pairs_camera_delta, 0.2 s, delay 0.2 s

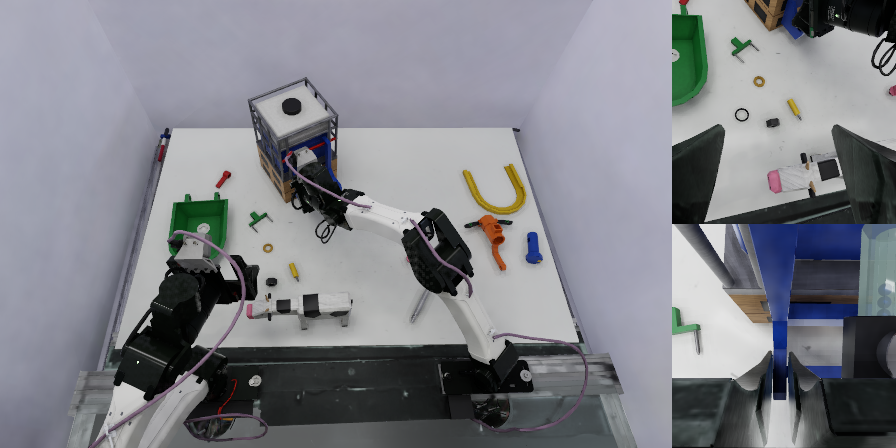R -90 -79 1109, -45 -34 83, 85 -44 29, 11. L -209 88 823, 20 -62 76, 96 -3 -28, 93. Camera 981, 2 -52 -86

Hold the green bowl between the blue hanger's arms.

R: position x=+3 y=-2 z=+1 rotation rx=+0.0 ry=+0.2 rz=+0.4 grip=+15 | L: position x=+0 y=+0 z=+0 rotation rx=+0.1 ry=+0.0 rz=+0.0
